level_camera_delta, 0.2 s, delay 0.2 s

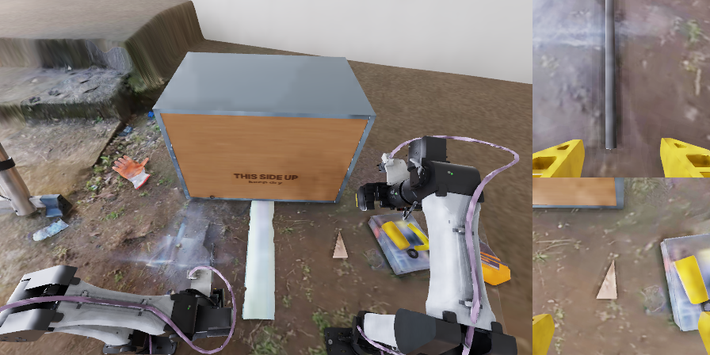R 313 505 376, -1 88 48, 100 0 2, 94. L -174 762 215, -1 78 62, 100 -3 5, 49. Camera 807, 0 74 67, 100 0 0

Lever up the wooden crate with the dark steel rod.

R500500500 L491522515503500505499
